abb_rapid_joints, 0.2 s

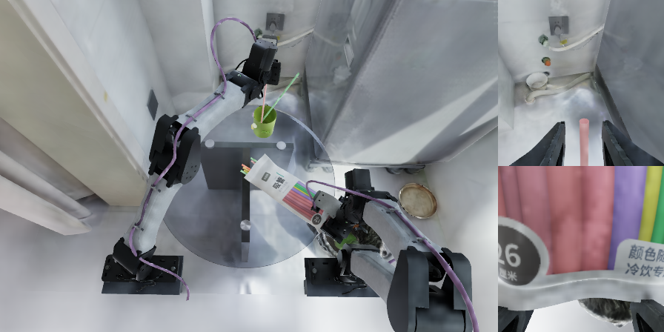R joints -2 63 20 -42 -6 -56, 142 -267 22, 9 11 -99, 81 -59 1, 71. L joints -33 141 130 -16 -15 -13, 597 -64 212, 85 -26 -45, -25 -96 9, 25. Camera -97 2 859, 45 -1 -89, 1 -100 2
T_ROB_R: MoveAbsJ [-2.4,62.9,20.0,-42.0,-6.5,-56.0], vmax, fine, tool0;
T_ROB_R: g_MoveTo 70.5;
T_ROB_L: MoveAbsJ [-33.4,141.4,129.6,-16.0,-14.8,-13.3], vmax, fine, tool0;
T_ROB_L: g_MoveTo 25.3;

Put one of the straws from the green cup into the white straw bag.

T_ROB_R: g_MoveTo 70.2;
T_ROB_L: MoveAbsJ [-33.3,141.6,130.0,-16.6,-14.8,-13.3], vmax, fine, tool0;
T_ROB_L: g_MoveTo 25.5;
